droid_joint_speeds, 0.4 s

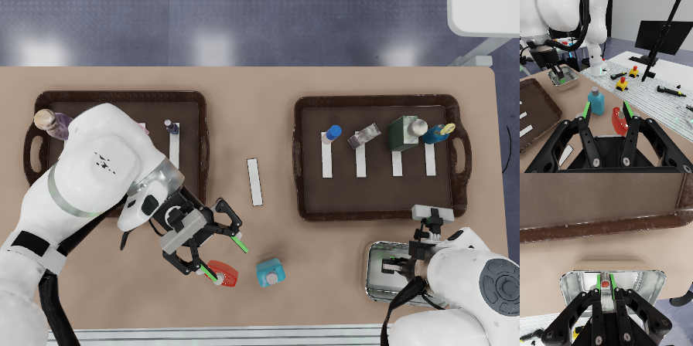R joints -12 -21 29 -158 14 135 10, 352 -312 35, 0 1 -100, -9 -100 -1, 23. L joints -38 19 23 -110 -59 77 141, 372 51 163, -69 -64 -34, -68 74 -1, 71. Camera 465 13 854, 10 -3 -99, 0 -100 3

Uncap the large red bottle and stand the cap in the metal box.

[0.00, 0.00, 0.00, 0.00, 0.00, 0.01, 0.01, 0.59, 0.09, 0.61, -0.20, 0.73, 0.08, -0.36, 0.09, 0.21]
